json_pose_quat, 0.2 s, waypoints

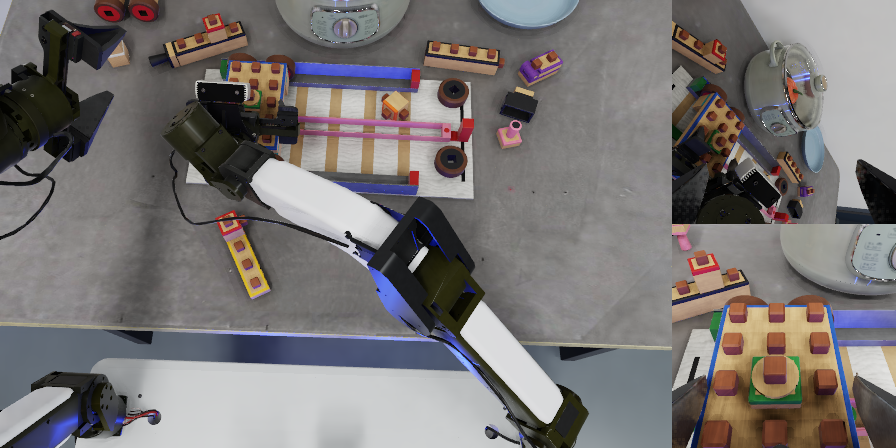R 457 125 91, 87 -2 -50, -4 -100 -2, 87. L 357 236 310, 82 -36 -44, 28 -43 86, 88. Camera -2 -28 795, 35 2 -94, 3 -100 -1
{"right": {"position": [0.457, 0.125, 0.091], "rotation": [0.001, 0.866, -0.021, 0.500], "gripper": 0.087}, "left": {"position": [0.357, 0.236, 0.310], "rotation": [0.394, 0.771, 0.358, 0.350], "gripper": 0.088}}

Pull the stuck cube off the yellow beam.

{"right": {"position": [0.432, 0.123, 0.101], "rotation": [0.002, 0.870, -0.015, 0.492], "gripper": 0.088}, "left": {"position": [0.356, 0.236, 0.309], "rotation": [0.394, 0.774, 0.350, 0.350]}}
